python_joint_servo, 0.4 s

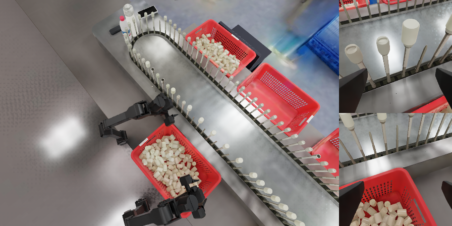R joints 0 83 114 -69 0 0, 356 -235 410, 78 0 -63, 0 -100 -1, 86. L joints -3 83 101 -55 -2 -1, 395 216 371, 80 -2 -60, -2 -100 0, 75. Camera 241 -93 1342, 12 29 -95, 93 -36 1
right.servo_j([0.000, 1.454, 1.987, -1.213, 0.002, 0.008])
right.gripper.move(0.086)
left.servo_j([-0.057, 1.449, 1.758, -0.953, -0.028, -0.026])
left.gripper.move(0.075)

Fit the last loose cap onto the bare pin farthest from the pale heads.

left.servo_j([-0.023, 1.372, 1.739, -1.003, -0.013, -0.018])
left.gripper.move(0.086)
